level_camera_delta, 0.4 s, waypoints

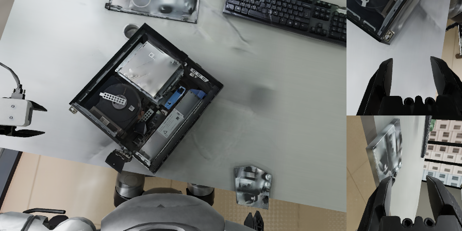R 256 645 -154, 23 32 92, 7 -95 31, 43. L -274 554 84, 53 85 0, -1 0 -100, 49. Camera 709, 6 98 18, 100 -6 0

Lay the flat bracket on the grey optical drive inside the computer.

R497548493517504497501 L500500500500500500501
